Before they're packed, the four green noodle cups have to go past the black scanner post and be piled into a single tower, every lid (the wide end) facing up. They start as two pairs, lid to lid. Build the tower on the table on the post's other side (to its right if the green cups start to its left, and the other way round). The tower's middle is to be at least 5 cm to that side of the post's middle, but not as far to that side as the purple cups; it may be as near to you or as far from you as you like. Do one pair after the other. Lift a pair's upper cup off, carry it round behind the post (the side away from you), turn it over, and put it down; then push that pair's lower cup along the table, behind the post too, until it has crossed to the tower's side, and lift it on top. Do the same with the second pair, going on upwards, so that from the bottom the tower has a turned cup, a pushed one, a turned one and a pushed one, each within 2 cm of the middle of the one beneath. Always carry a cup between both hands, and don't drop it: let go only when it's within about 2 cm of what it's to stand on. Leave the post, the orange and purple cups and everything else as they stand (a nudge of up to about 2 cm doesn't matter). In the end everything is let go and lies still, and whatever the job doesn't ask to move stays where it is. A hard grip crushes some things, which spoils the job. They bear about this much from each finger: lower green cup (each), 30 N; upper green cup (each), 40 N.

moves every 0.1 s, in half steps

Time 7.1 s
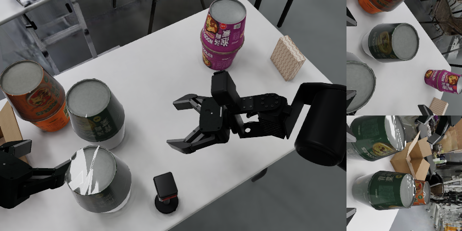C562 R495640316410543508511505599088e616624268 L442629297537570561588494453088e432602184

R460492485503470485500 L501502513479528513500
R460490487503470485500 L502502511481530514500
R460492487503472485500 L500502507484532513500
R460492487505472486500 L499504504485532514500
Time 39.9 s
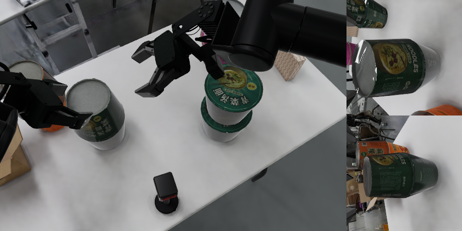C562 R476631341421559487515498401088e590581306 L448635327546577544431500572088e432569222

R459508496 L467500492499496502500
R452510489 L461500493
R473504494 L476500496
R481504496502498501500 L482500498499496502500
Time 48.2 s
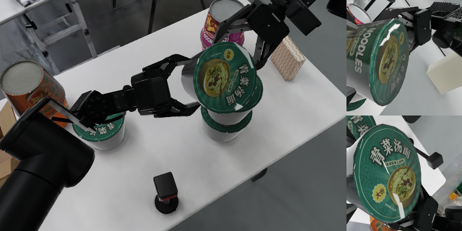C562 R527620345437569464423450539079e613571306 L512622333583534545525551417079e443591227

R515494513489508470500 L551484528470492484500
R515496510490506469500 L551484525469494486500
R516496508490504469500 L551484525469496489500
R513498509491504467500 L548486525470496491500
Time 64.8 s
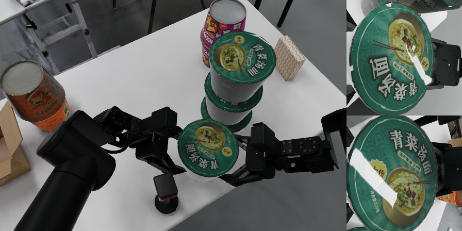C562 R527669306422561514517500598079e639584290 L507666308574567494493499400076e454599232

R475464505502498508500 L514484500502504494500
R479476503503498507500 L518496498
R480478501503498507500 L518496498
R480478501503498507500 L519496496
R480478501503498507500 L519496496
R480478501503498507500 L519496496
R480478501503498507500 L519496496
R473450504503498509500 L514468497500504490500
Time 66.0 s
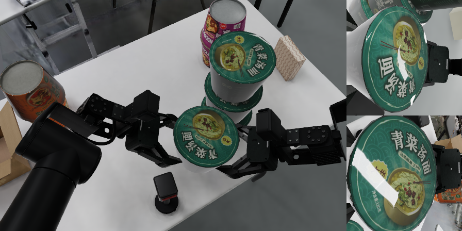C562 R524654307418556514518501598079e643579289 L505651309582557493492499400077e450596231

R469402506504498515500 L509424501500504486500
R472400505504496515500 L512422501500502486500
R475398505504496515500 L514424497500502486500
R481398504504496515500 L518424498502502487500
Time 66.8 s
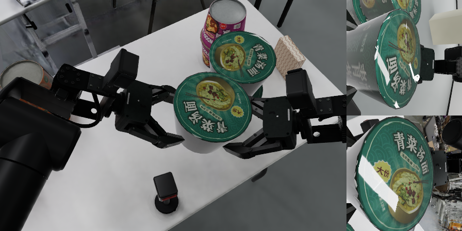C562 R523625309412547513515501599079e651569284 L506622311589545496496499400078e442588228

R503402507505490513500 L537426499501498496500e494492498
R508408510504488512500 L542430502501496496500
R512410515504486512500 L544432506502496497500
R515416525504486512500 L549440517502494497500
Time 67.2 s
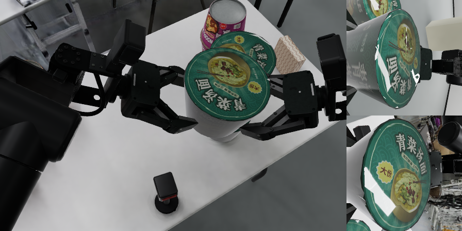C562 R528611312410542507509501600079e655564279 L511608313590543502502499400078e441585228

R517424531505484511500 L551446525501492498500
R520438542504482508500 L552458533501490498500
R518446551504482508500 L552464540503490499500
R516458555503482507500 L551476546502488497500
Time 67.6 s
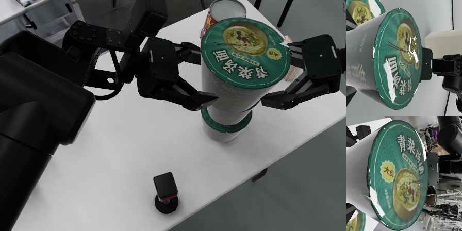C562 R535603323409540498498501600079e656562278 L518601321590543511513500401078e443582232

R512466557504482505500 L546482550501488496500
R509476557502482504500 L544490552501488496500
R508480559502482504500 L542494555502488497500
R507488558502482504500 L539500553502490497500
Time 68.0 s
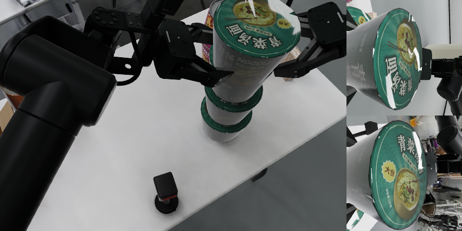C562 R540602336409541489488501599079e652564282 L523600333589541521523500403078e450582238

R502492550502484504500 L535504548502492497500
R496492534502488504500 L528502534502494497500
R491500520502490501500e477522520 L526510522
R491506513502490501500e479524517 L523516516501498498500
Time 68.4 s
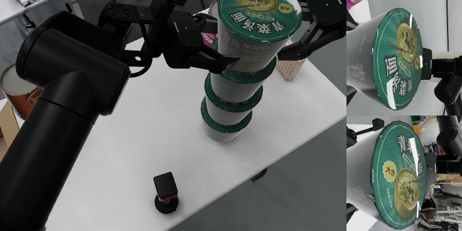C562 R543603344410541484482500598079e648566287 L526602340588539526528500404078e455583242

R490512508499492504500 L523520513
R489508502499492504500 L522514507501500498500
R486506495501494503500 L519512501
R484506492 L517512497
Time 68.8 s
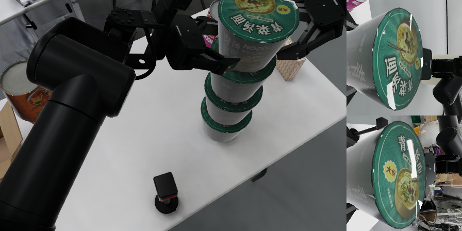C562 R543606346411541482481500598079e646568289 L527605342588539528530500405078e457584242

R485508490 L517514497
R485508490 L517514497
R485508490 L517514497
R483504489501494503500 L515512496e502494504
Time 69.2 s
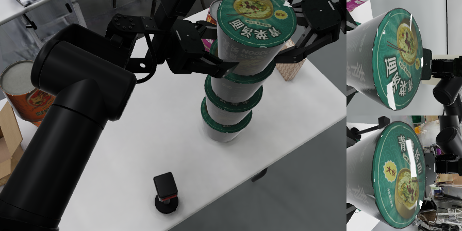C562 R543609346411541483481500598079e645569289 L527608342588539528530500405078e457585242

R483498489501494503500 L516506494e502490504
R482492488499496504500 L515500496
R483492489499496504500 L515496496
R483492489499496504500 L515496496
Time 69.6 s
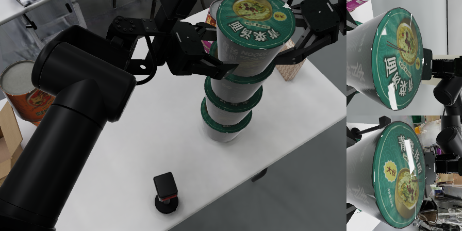C562 R543610346411541482481501598079e645570289 L527609342588539528530500405078e457584242

R483490489502494504500 L515496496
R483490489502494504500 L516496494
R483492489501496503500 L516496494
R483492489 L515496496
R509492494499494504514 L491496489500504500514
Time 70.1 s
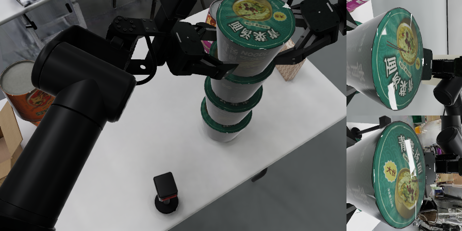C562 R543609346411541482480500598080e646569289 L527609342588539527530500405080e456584242

R536490500499494504510 L466496482500504500511
R559494506502498501525 L449494475500502500525
R568494507501502498518 L446494473500500500519
R565492501500500500513 L454492469500502500513
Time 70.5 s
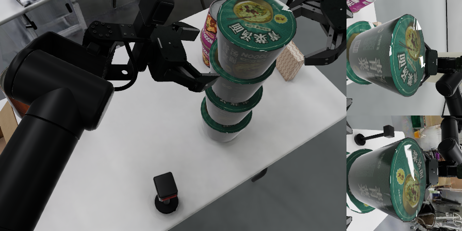C562 R554607345411540479477500597105e649568286 L518608337589539526528500404105e450584238

R566492499 L452492467
R540498501 L470494480
R536498500 L475496483
R538494497 L476496479
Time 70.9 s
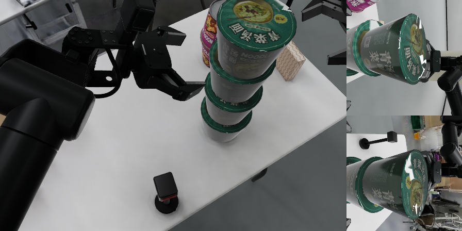C562 R562606345411539479477500597107e652566282 L512606332589539525527500404107e445584233

R543496500 L466496479
R525498502 L482496488
R519498501 L488498489
R520498499 L486498488
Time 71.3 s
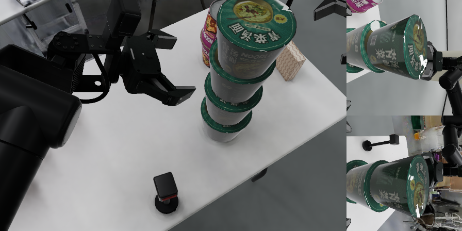C562 R568605345411539479477500597107e654565280 L508606330589539525528500404107e442584230

R523498501 L482498488
R519498501 L485498490
R517498500 L488498489
R517498500 L488498492
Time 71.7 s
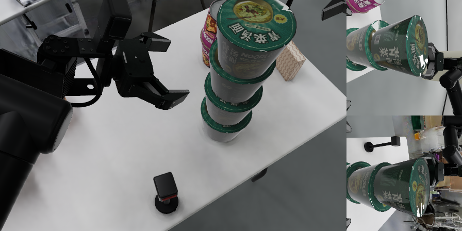C562 R571605344411540479477500597107e655564279 L506605328589539525528500404107e440583228

R517498500 L488498492
R513498502 L490498493
R509500501 L493500496
R504500501 L497500498
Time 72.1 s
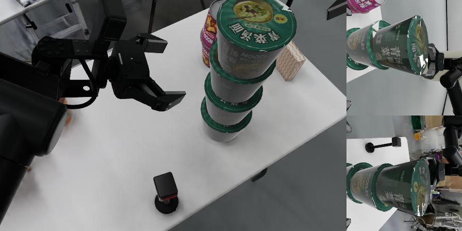C562 R573605344410540479478500597107e656564278 L504605327589539525528500404107e439583227

hold
hold
hold
hold
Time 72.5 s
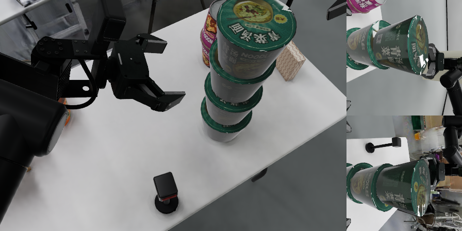C562 R573605344410540479477500597107e656564278 L504605327589539525528500404107e439583227

hold
hold
hold
hold
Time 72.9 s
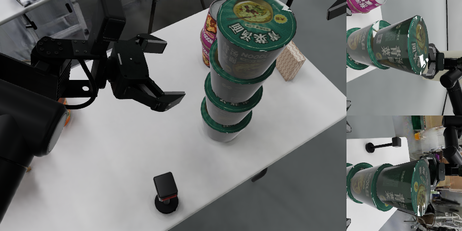C562 R573605344410540479478500597107e656564278 L504605327589539525528500404107e439583227

hold
hold
hold
hold
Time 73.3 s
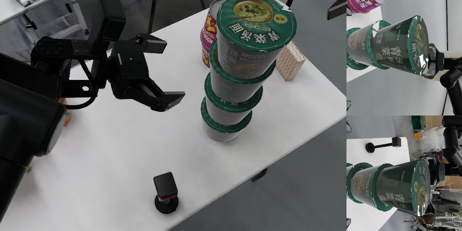C562 R573605344410540479478500597107e656564278 L504605327589539525528500404107e439583227

done
